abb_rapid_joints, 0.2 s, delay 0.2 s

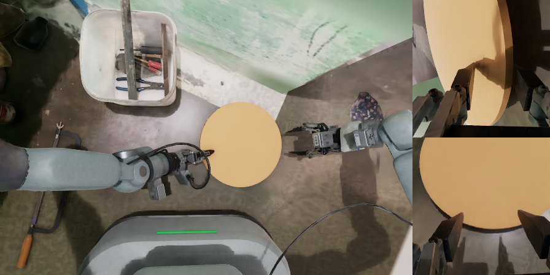R joints -56 37 -3 64 3 32 -70, 278 -331 105, -11 63 -77, 99 17 0, 64. L joints 9 -68 110 -82 30 15 -17, 241 -68 51, 14 -74 -66, -12 65 -75, 39. Camera 296 1 879, -1 -8 -100, 1 -100 8
T_ROB_R: MoveAbsJ [-56.1,36.8,-2.5,63.7,2.5,31.9,-69.7], vmax, fine, tool0;
T_ROB_R: g_MoveTo 63.5;
T_ROB_L: MoveAbsJ [8.7,-67.8,110.5,-81.6,29.6,15.2,-17.2], vmax, fine, tool0;
T_ROB_L: g_MoveTo 38.6;

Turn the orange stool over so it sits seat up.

T_ROB_R: g_MoveTo 62.9;
T_ROB_L: MoveAbsJ [10.2,-68.2,110.7,-79.1,29.7,14.6,-18.1], vmax, fine, tool0;
T_ROB_L: g_MoveTo 0.0;
